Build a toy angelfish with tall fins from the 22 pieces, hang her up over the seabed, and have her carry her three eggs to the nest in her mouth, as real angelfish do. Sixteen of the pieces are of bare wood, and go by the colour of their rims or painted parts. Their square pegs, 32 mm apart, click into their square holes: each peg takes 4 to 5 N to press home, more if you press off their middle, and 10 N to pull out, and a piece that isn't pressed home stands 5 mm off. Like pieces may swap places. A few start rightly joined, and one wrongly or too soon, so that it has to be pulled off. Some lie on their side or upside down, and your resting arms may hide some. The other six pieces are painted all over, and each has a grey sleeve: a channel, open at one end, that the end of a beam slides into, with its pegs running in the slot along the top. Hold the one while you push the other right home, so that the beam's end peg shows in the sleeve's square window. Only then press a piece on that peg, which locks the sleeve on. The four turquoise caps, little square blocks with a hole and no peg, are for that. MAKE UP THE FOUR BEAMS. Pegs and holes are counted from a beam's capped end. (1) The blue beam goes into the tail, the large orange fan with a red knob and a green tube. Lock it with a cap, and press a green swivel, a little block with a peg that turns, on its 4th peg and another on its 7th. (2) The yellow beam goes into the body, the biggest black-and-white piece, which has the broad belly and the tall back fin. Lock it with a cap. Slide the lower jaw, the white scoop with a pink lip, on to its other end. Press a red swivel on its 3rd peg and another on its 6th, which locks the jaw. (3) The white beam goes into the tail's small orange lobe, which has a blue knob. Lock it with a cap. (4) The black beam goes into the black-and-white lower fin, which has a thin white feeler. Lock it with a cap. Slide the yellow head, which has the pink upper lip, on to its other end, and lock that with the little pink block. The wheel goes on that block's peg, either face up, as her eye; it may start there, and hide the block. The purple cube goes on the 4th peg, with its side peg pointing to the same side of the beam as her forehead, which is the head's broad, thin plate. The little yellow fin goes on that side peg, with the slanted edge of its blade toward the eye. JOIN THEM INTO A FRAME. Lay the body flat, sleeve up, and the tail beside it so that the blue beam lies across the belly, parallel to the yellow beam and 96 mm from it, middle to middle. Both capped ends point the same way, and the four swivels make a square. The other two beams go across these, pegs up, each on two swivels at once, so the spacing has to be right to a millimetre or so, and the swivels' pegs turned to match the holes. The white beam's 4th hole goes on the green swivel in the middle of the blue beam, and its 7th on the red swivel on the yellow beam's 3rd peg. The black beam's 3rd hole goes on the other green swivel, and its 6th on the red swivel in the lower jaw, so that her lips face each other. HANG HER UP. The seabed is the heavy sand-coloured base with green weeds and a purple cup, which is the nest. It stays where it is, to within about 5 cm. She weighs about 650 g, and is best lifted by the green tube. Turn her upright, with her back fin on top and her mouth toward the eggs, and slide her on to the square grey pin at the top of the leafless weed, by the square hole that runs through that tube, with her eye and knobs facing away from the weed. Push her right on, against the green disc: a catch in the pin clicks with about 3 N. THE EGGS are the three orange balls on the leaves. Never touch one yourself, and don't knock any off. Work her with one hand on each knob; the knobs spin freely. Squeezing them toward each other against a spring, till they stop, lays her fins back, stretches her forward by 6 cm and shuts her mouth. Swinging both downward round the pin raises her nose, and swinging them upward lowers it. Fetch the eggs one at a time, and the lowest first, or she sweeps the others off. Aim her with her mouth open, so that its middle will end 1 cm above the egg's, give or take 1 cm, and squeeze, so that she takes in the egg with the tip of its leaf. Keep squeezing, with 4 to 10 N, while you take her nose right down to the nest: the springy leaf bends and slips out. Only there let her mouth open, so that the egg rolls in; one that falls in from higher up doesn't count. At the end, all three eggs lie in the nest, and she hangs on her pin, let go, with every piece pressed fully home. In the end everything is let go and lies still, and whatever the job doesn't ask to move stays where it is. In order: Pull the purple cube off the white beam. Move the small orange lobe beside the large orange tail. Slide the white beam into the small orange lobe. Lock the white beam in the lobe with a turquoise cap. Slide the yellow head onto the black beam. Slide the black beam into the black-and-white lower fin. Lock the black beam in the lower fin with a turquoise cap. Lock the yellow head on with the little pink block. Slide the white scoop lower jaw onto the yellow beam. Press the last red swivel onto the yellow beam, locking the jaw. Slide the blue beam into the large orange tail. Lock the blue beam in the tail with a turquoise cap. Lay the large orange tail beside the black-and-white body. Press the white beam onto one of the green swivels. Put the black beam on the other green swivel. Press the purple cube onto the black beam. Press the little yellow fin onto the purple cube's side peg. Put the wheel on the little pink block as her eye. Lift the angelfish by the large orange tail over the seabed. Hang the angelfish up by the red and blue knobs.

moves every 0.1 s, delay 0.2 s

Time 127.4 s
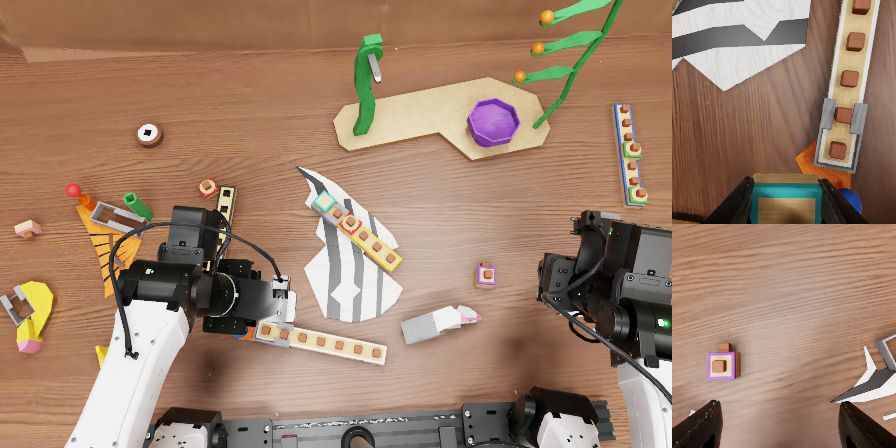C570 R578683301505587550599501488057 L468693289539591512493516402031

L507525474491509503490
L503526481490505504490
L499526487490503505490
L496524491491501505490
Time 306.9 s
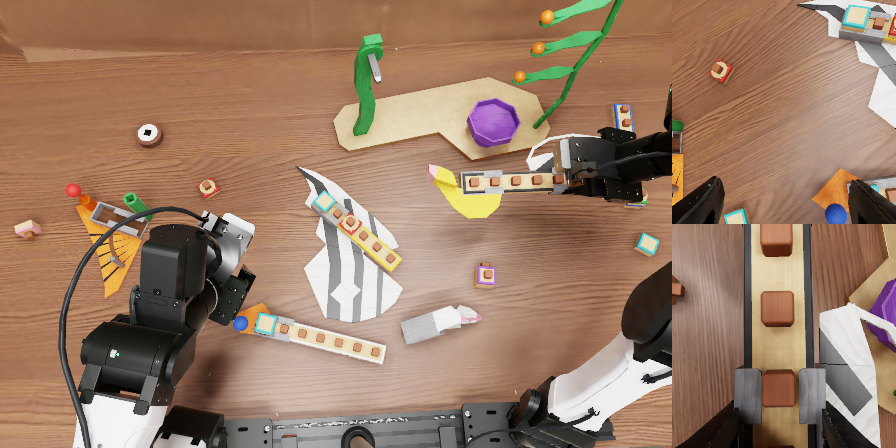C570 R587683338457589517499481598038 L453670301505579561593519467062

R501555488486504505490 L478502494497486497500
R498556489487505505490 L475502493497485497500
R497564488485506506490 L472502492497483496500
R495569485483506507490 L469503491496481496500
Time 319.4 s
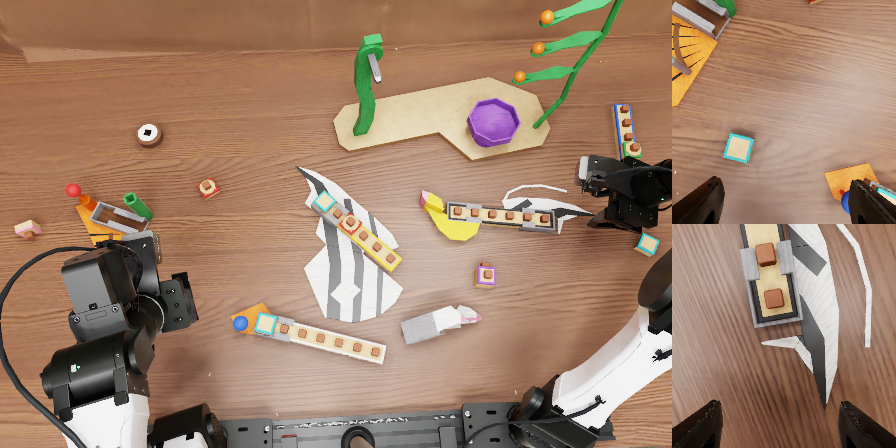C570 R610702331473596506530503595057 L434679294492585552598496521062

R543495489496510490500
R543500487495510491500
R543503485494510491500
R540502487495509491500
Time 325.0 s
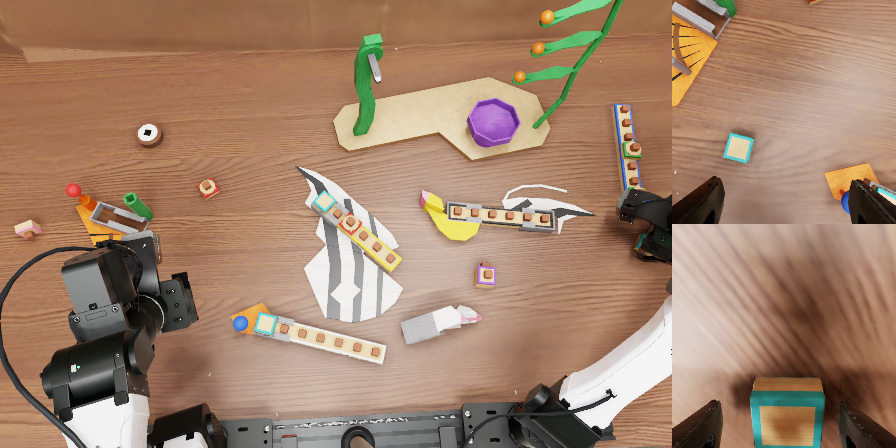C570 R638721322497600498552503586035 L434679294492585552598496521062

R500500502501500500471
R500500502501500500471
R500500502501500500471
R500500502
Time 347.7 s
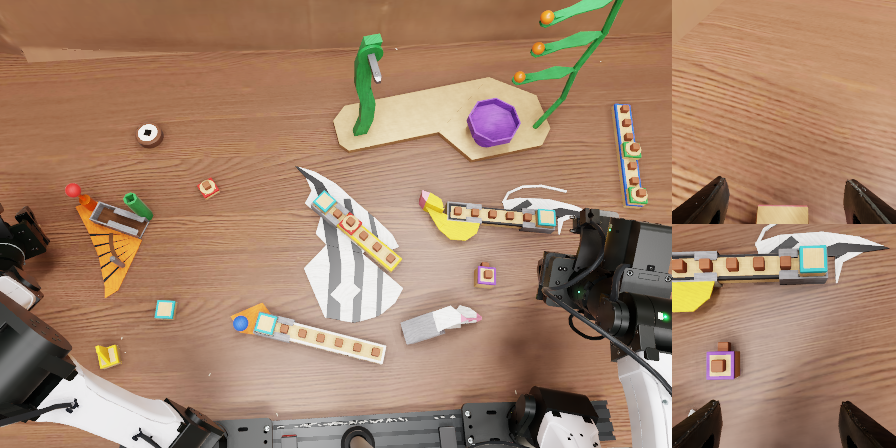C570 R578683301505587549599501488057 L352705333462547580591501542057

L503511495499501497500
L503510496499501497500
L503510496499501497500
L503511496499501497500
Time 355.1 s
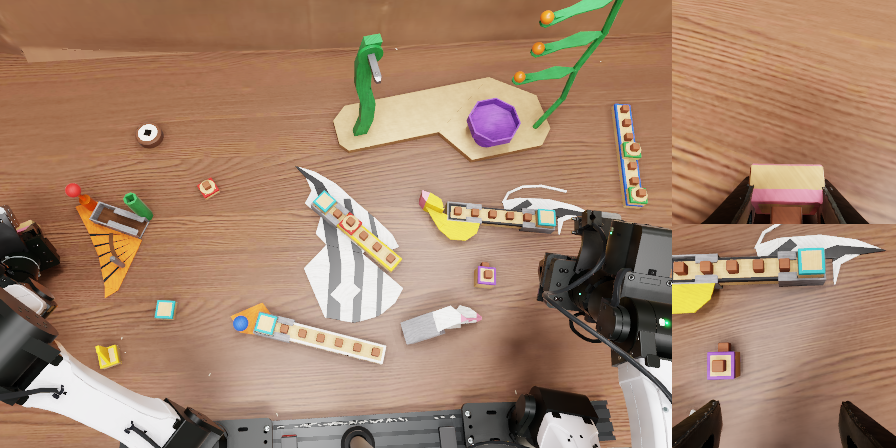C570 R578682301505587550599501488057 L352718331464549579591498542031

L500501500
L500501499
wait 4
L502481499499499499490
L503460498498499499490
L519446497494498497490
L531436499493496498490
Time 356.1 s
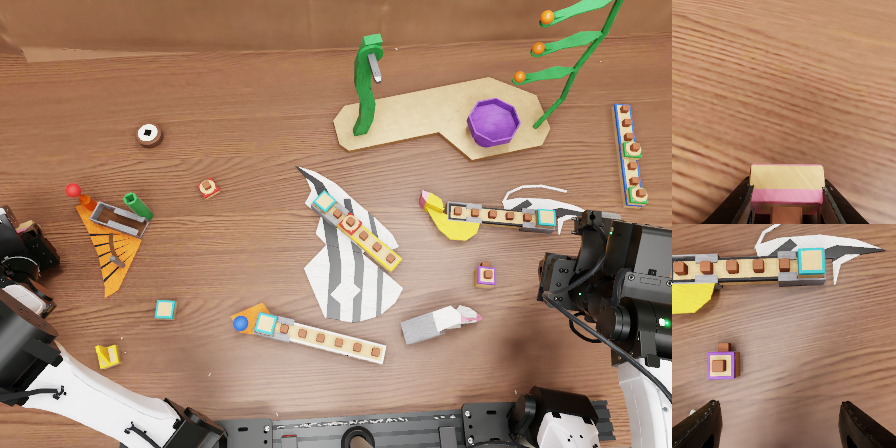C570 R578682301505587550599501488057 L354717329467554578591495542031

L535444501494495500490
L538461504495495501490
L538481499494494499490
L526490497495494499490
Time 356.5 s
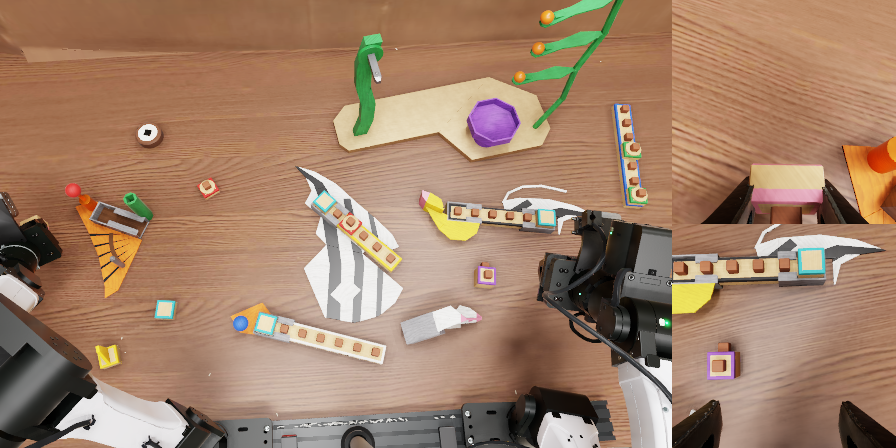C570 R578682301505587550599501488057 L368704328471564571590492544031

L525487498496494500490
L529485498495494500490
L538485497494495499490
L526484500497495501490
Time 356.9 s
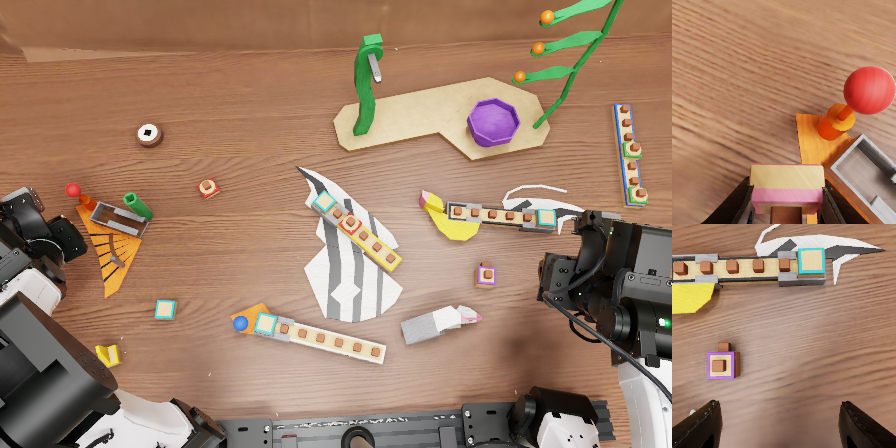C570 R578682301505587550599501488057 L380705327473572565588490547031

L525485499497494501490
L530488496495493499490
L538488496494494498490
L525485499497494500490
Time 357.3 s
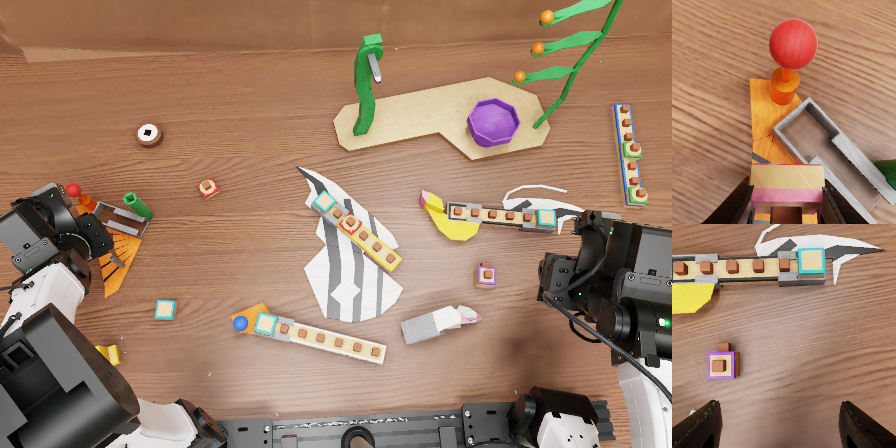C570 R578682301505587550599501488057 L390706327476577559587490549031

L524486499498494501490
L529488497496493500490
L538489496495494498490
L525487499498494500490
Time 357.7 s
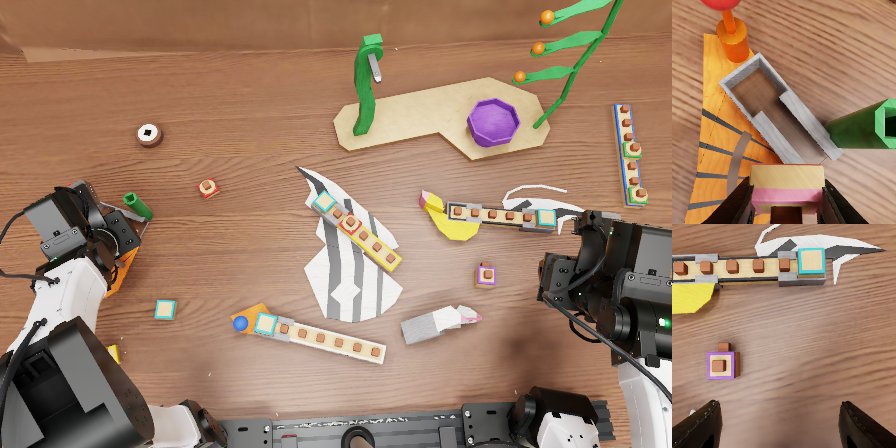C570 R578682301505587550599501488058 L402706326479582553585489551030

L523486499498493500490
L528486498497493500490
L536484500497493499490
L524480505501494501490
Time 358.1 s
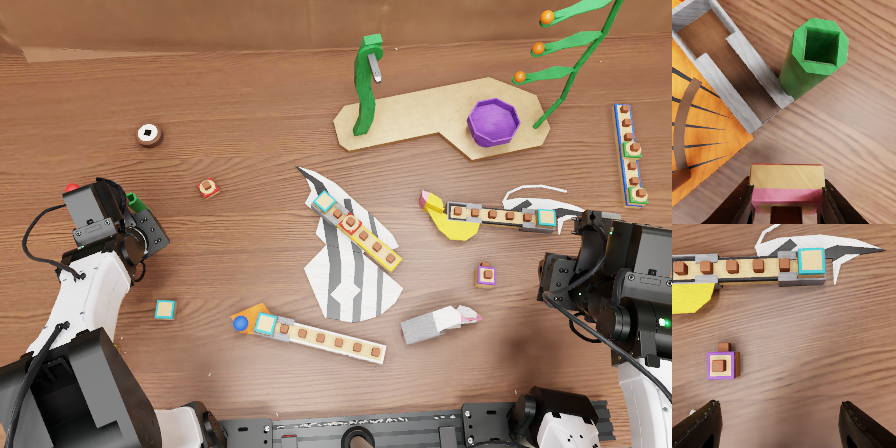C570 R578682301505587550599501488058 L417708323484589542584489554030

L522478507501493501490
L526477507500493500490
L535477508500493499490
L525478510502493500490
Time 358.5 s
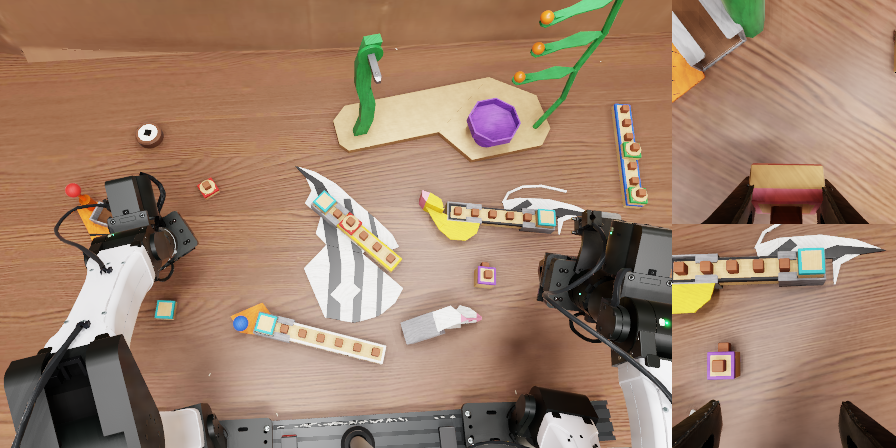C570 R578682301505587550599501488058 L426708321487593535582490557030

L525480509502493500490
L529483506500493499490
L537485505498494498490
L527487507499494499490
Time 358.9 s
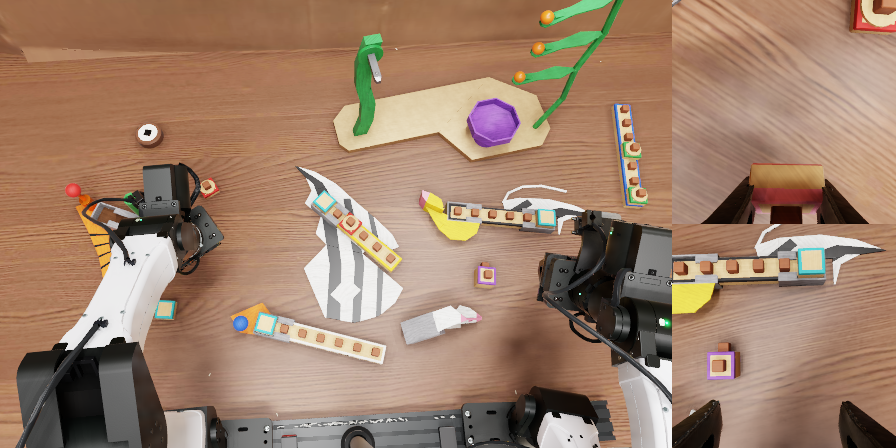C570 R578682301505587550599501488058 L438706321490595530580490559030

L527489507499493499490
L532490505498493498490
L540489504497494497490
L529489506499494498490
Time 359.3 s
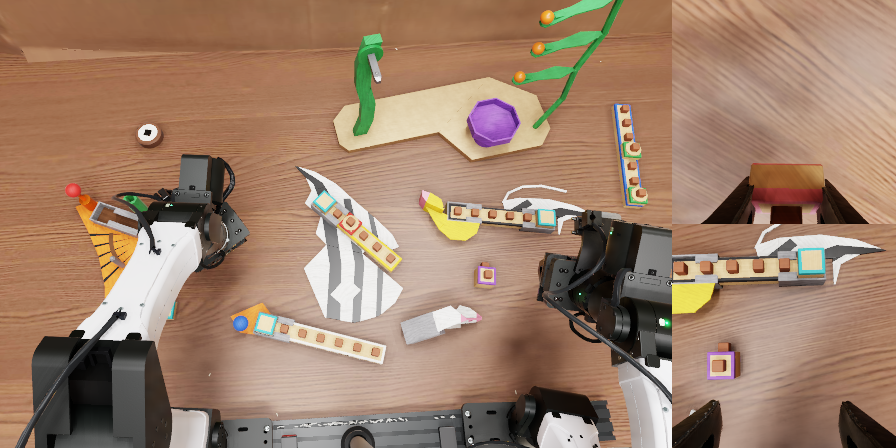C570 R578682301505587550599501488058 L449706321493597523577490563030

L531490506499494497490
L536491503497494496490
L545491502496495495490
L535491504498496496490
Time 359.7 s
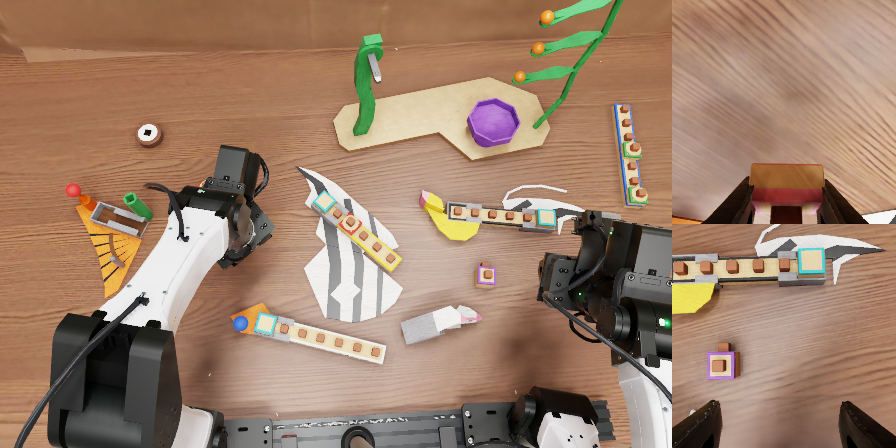C570 R578682301505587550599501488058 L459705321495598517575492566030

L535490504498495495490
L538491502496495495490
L547491501495495494490
L537492502497496495490
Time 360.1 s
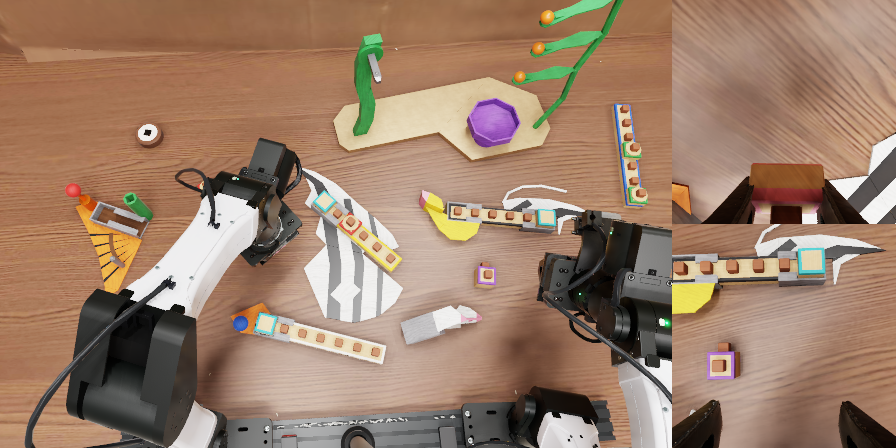C570 R578682301505587550599501488058 L471705320500599511572493569030

L537492501497496495490
L540491500496496495490
L548492499495496494490
L538492500497496495490
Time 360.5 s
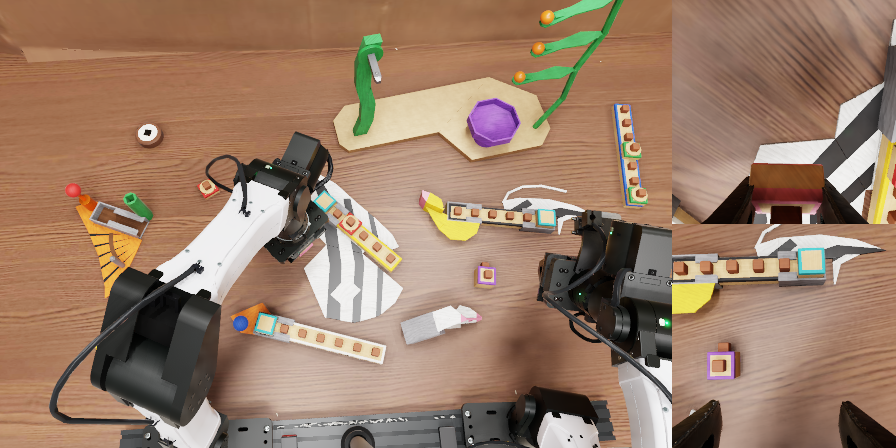C570 R578682301505587550599501488058 L484705320506600503570494571030

L537492499496495495490
L540491498495495495490
L548492498494496493490
L538493497496497494490
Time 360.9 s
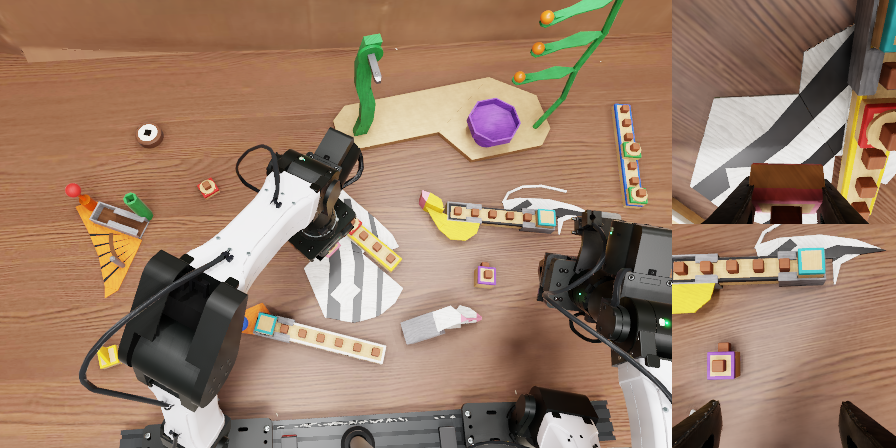C570 R578682301505587550599501488058 L494705319510599498567495574030

L538493497495497495490
L541492497494496495490
L550492497494496493490
L539493495495497495490
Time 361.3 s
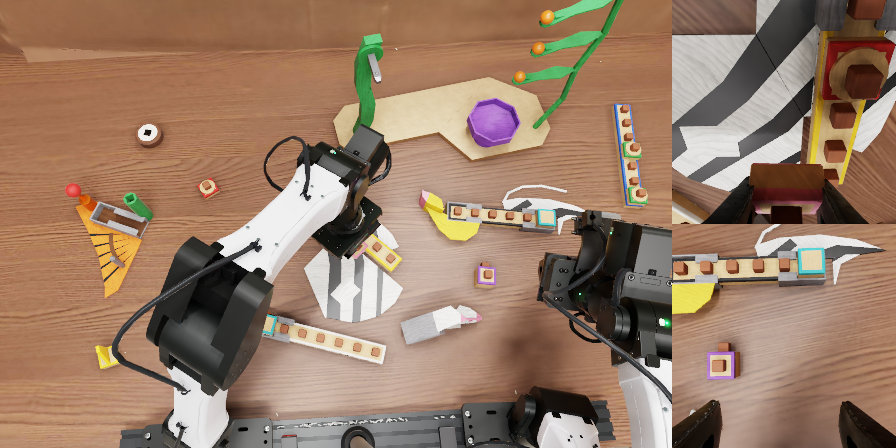C570 R578682301505587550599501488058 L508705319517598490565496576030

L538492494495497495490
L541492495494496494490
L549493495493496493490
L538494493494497495490
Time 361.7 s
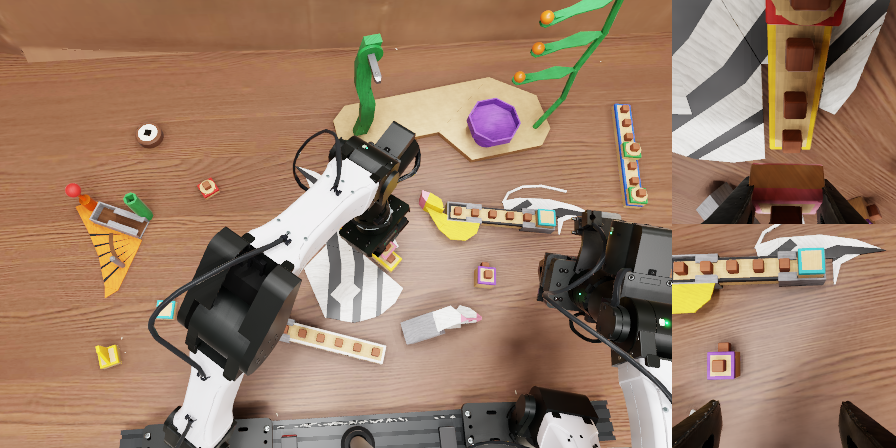C570 R578682301505587550599501488058 L520705319523596485563497578030

L539496493494497495490
L541497493493497494490
L548499493492497493490
L535498491494498496490
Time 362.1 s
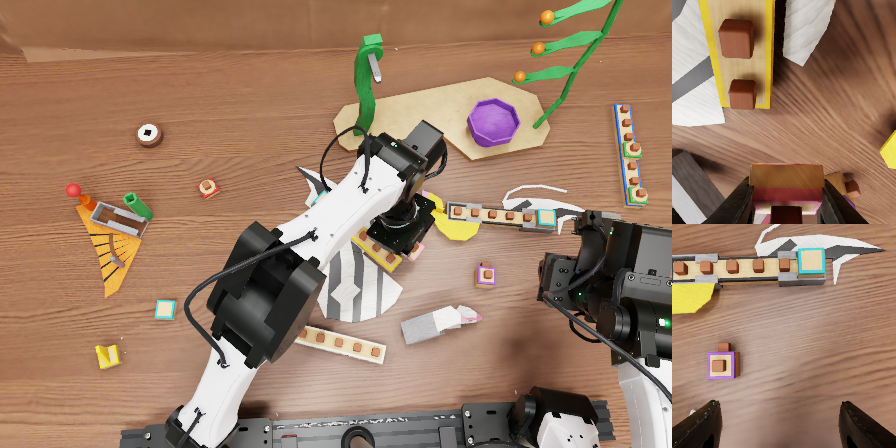C570 R578682301505587550599501488058 L530706318529594480560498580030

L524508492494498496490
L516514495494497495490
L514519496494497495490
L508521494494498498490
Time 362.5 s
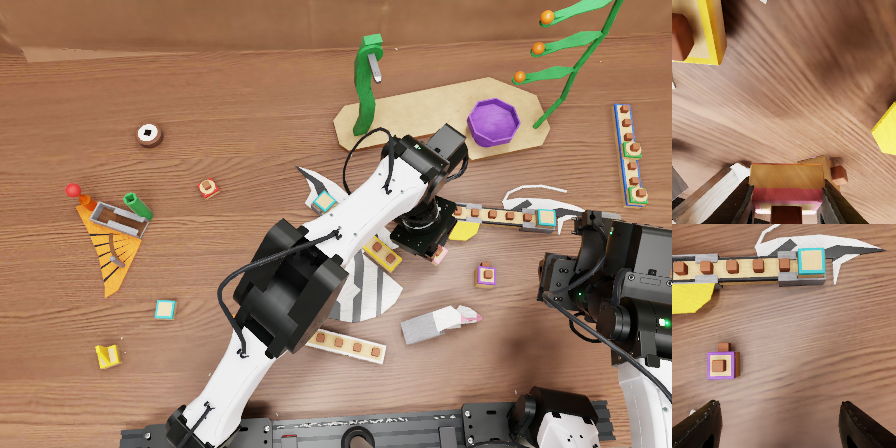C570 R578682301505587550599501488058 L540710317535590475559500581030

L504520493495499500490
L503516494
L502513495
L502511495
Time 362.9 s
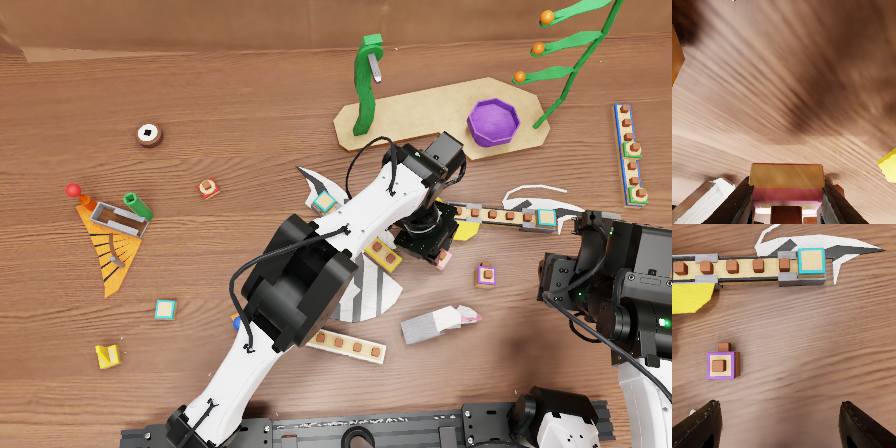C570 R578682301505587550599501488058 L541716316537588472558502581030

L502508496
L502508496
L502509496
L502511496
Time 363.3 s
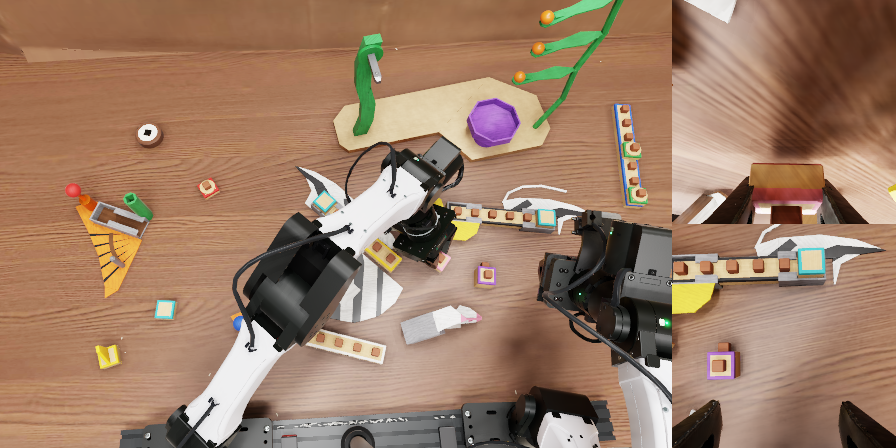C570 R578682301505587550599501488058 L541718316537588471558502581030

L501512496
L501508496
L501505496
L502503496
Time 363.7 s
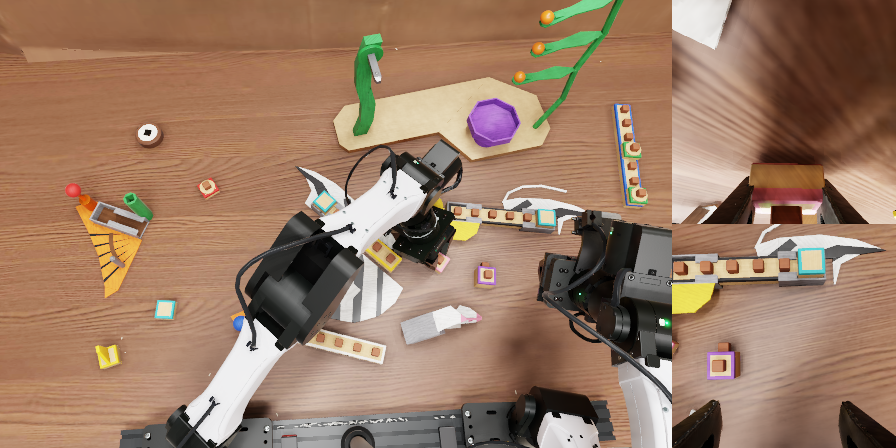C570 R578682301505587550599501488058 L541721316537588471558502582030

L502503496
L501503496
L501503496
L501503496
L501503496
L501503496
L501503497
L500503497
L500503498
L500503498
L500503498
L500503497
L500503497
L500502498
L499503498
L499503498
L499503498500500501529
L499503498500500501529
L499502498500500501523
hold
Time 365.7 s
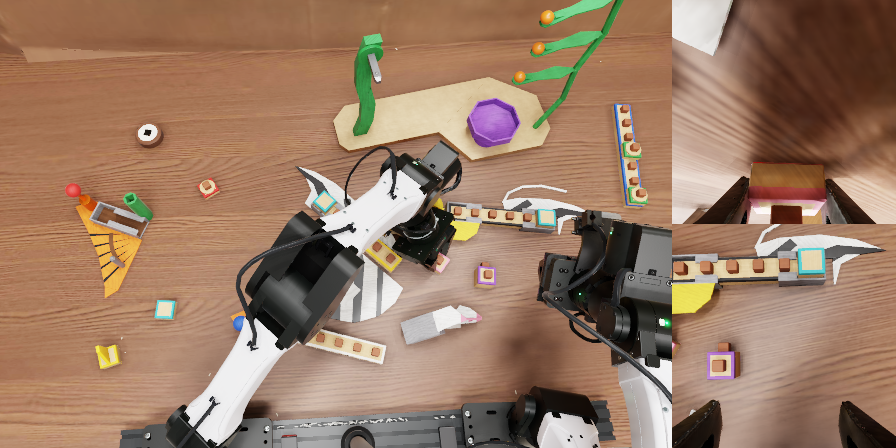C570 R578682301505587550599501488058 L541722316537588471558503582058

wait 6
L502487502502500500500
L504474504503501499500
L506461507505501498500
L510449510507501496500
L509441509510503497500
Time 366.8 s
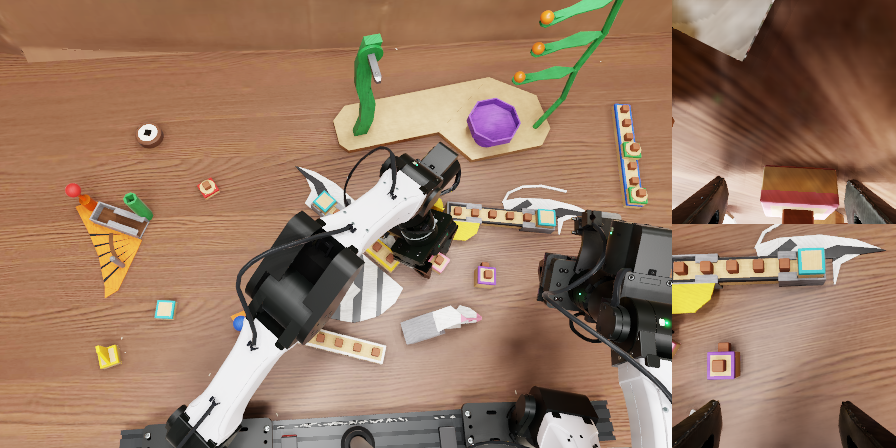C570 R578682301505587550599501488058 L540719315535588469557505582058

L506434508513505499500
L506428508516507499500
L506439509515506497500
L500442507515507498500
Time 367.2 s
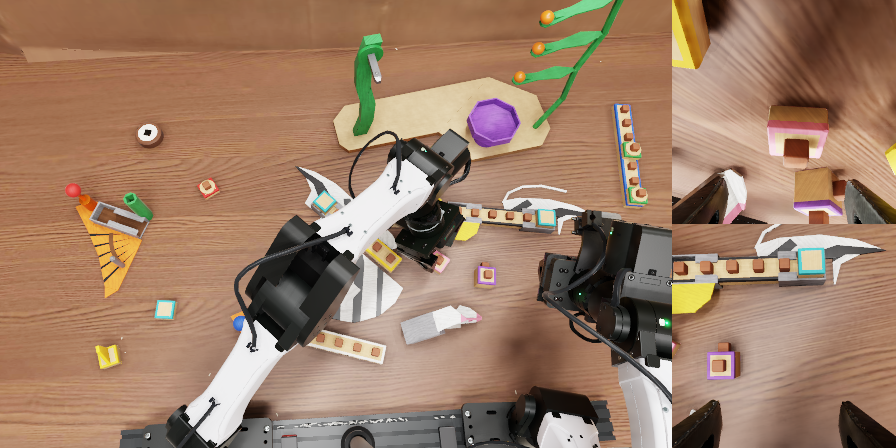C570 R578682301505587550599501488058 L540708316531591471559505581058

L492443503514507501500
L491440503515508502500
L485437503517509501500
L478440502517510500500
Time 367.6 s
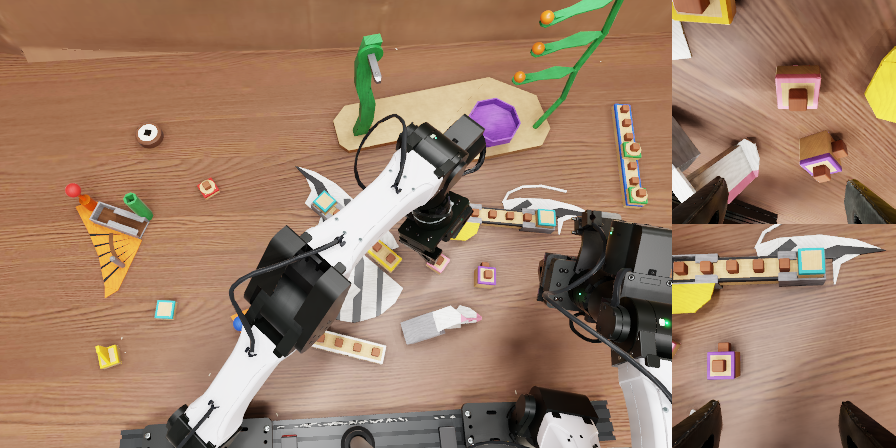C570 R578682301505587550599501488058 L538698315524594476563504578058

L472444500517510501500
R491496504498502501500 L464458498516510502500
R483492507495505502500 L456473495514509504500
R479487511494509503500 L452482494513509505500
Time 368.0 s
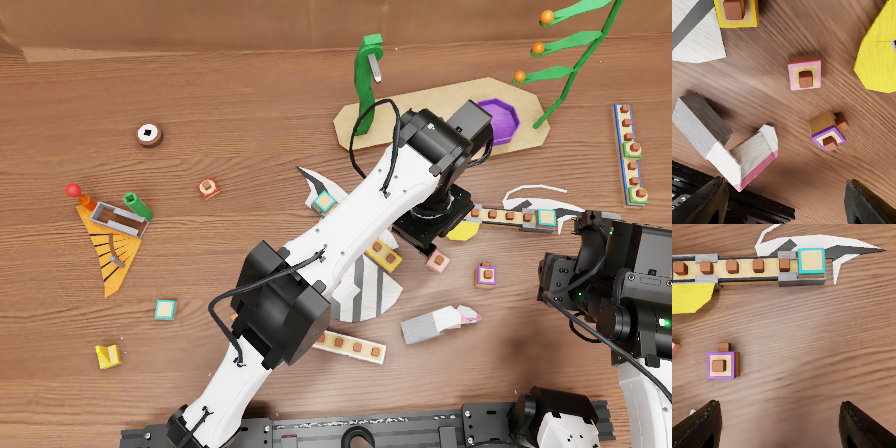C570 R577682301505587549599501489058 L531685314520597485569497572058

R488490509496510502500 L464484500511507503500
R484495511495513502500 L462485502512507503500
R477496512493514503500 L459488501513507503500
R469497518492516503500 L452489498513508505500
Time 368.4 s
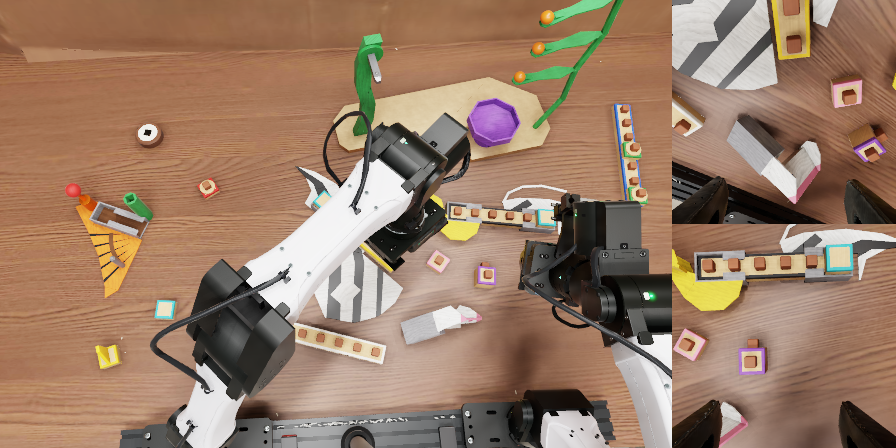C570 R569679303504591542599503486058 L520684310513599490574497567058

R479498514495516502500 L462485501512507503500
R478500514495517503500 L463485502512507503500
R475500514493517503500 L459487501513508503500
R467502518492516504500 L452487499513508504500
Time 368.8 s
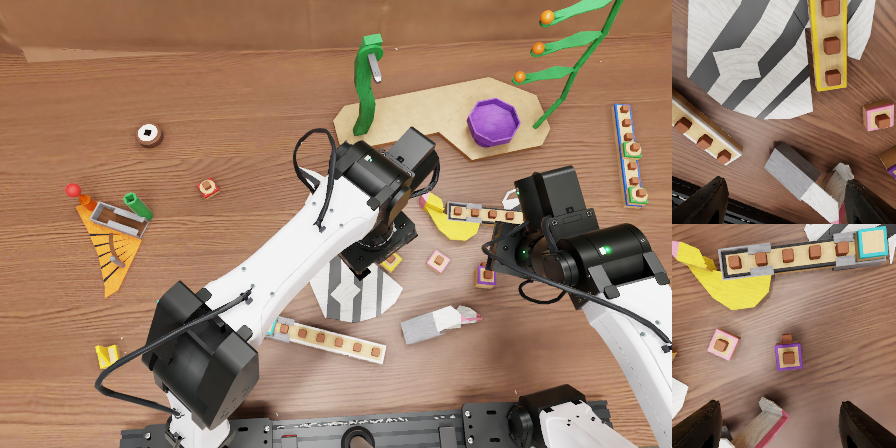C570 R559679307505594533597504476058 L508684307508600497578496562058

R476503514494514502500 L464485501512507503500
R479511512494514503500 L464486501512508504500
R478518512493514503500 L461489500512508504500
R473526512491515503500 L452490499513508506500
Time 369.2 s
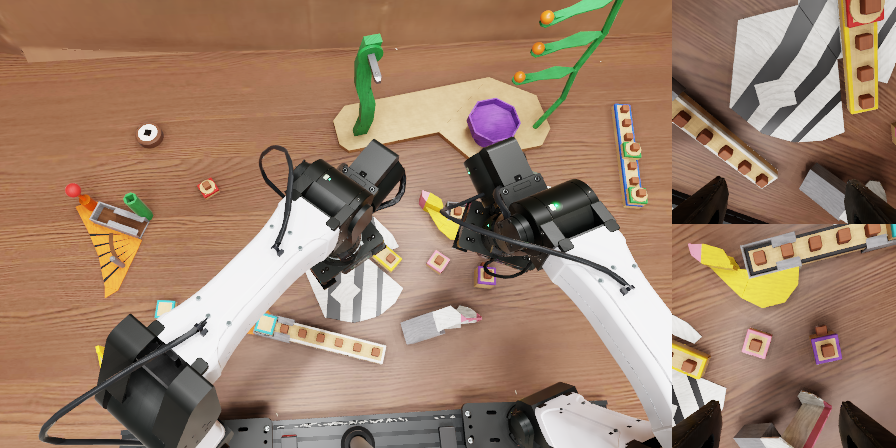C570 R548681312506597524593504464058 L495684305504600505582494557058

R479520509493512503500 L464487502512507504500
R486525506494512505500 L464488501512508505500
R492530505494512506500 L460490500512508505500
R494541502491513505500 L452491497512509506500
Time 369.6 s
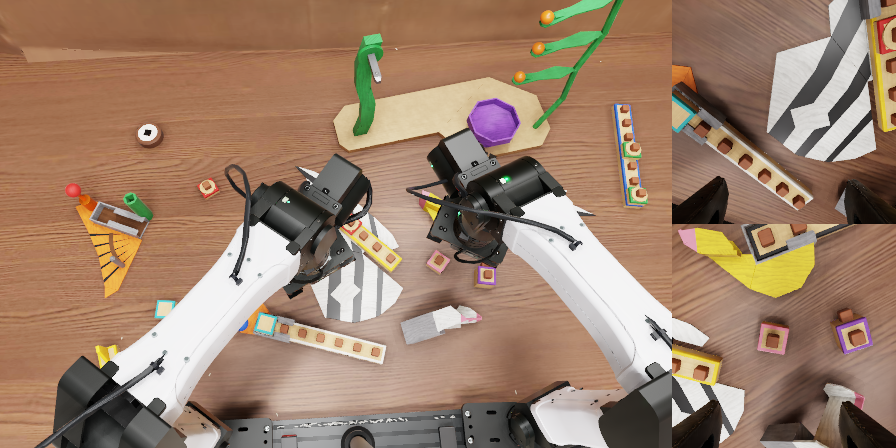C570 R542687314506599516589502455058 L485683303501599512585493552058

R499538496489510503500 L465489500511508505500
R503539491488510502500 L465490500511508506500
R504537493490510503500 L461492499511508506500
R505541492489510503500 L452492497512509507500
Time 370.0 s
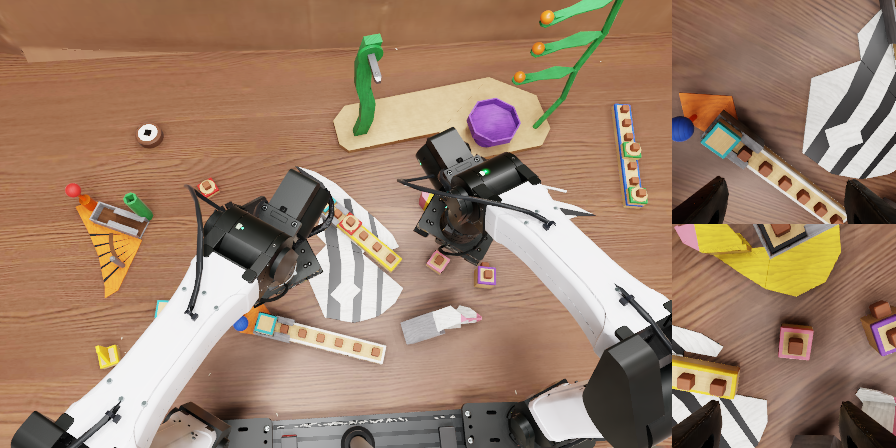C570 R539695316502599511585504447058 L474683301498598520588493547058

R505534490490508502500 L465490499511508506500
R505528490492506501500 L465491498510509507500
R505523491494505500500 L461493497510509507500
R506525492494504500500 L453493495511509508500
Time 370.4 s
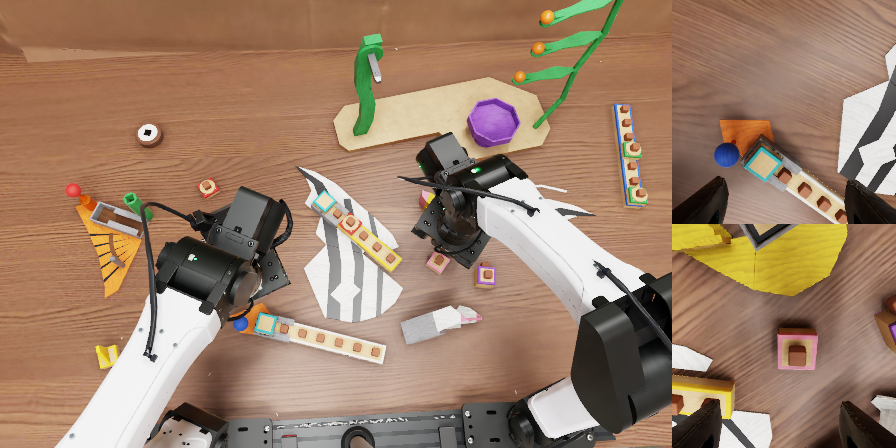C570 R538703317500600505581503442058 L460683299494596529591493542058

R507522491494504499500 L466491497510509507500
R507523490494503499500 L467493496509511508500
R506522491495503499500 L466495496508510508500
R507523491495502499500 L465494494508510507500
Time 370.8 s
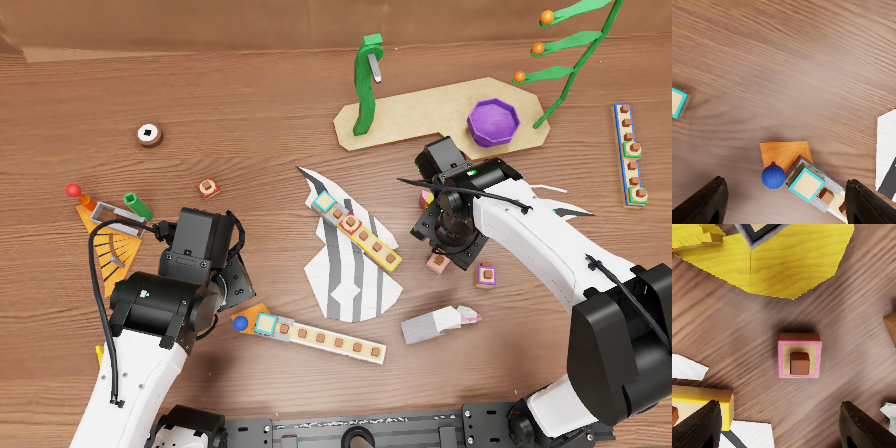C570 R538706317500600505580503441058 L450682298491593537592494538058

R507522490494502499500 L473493496507511506500
R507519490495502499500 L479494497506511505500
R507516491495502499500 L484495497505510504500
R507514491495502499500 L487495497505509503500
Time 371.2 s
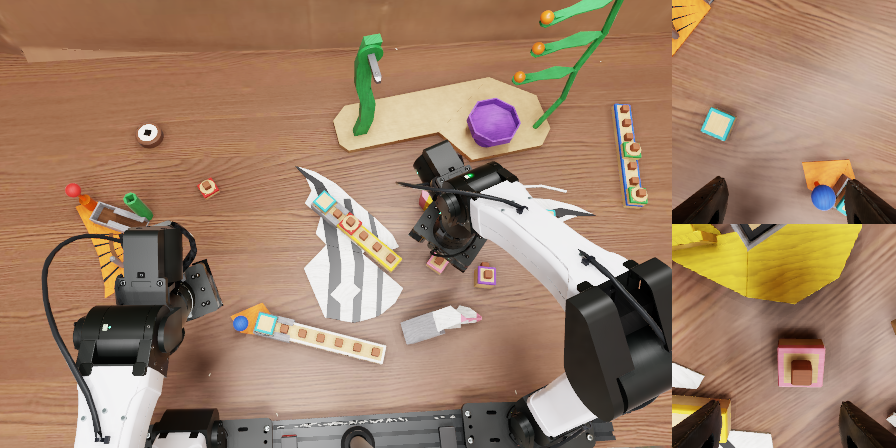C570 R538709317500600504580503441058 L438682295487589543594498534058

R507513491495502499500 L491495498505508503500
R507513491495502499500 L493495499505508502500
R507513491495502499500 L493495499504507502500
R507513491495502499500 L493494499504506502500
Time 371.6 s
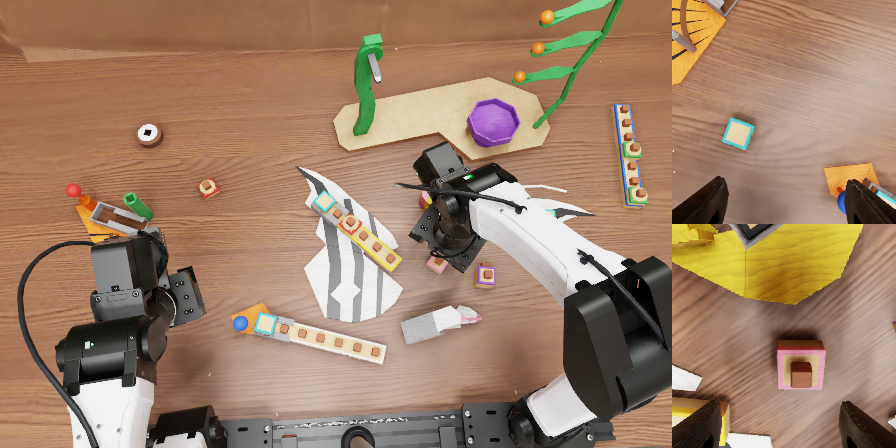C570 R538709317500600504580503441058 L434682294487588545595499530058

R507513491495502499500 L493494499505506502500
R505510493496502499500 L495494500505505502500
R502506496 L498494500504504502500
R501502498 L500495501503504501500
